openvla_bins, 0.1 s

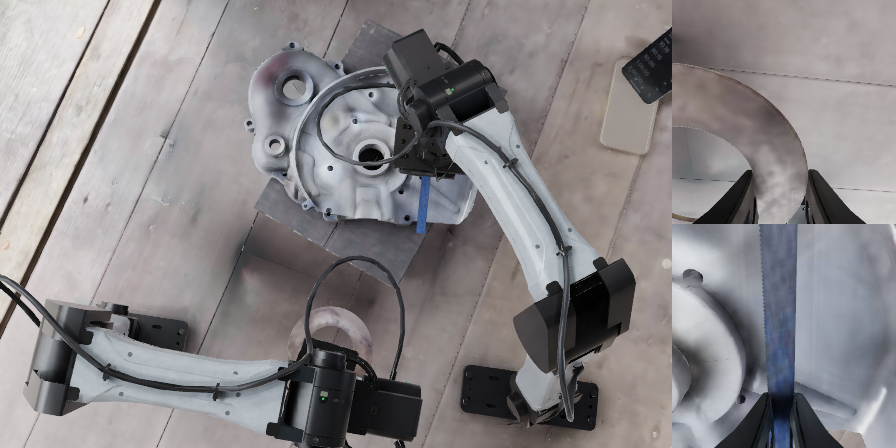R 124 -81 929, 2 19 98, 99 12 -4, 12. L -21 198 863, -2 14 99, -28 95 -14, 26. Camera 1066, 0 -15 -99

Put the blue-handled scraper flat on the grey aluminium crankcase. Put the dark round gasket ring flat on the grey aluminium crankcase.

128 129 132 128 128 128 18 128 120 129 128 128 132 57
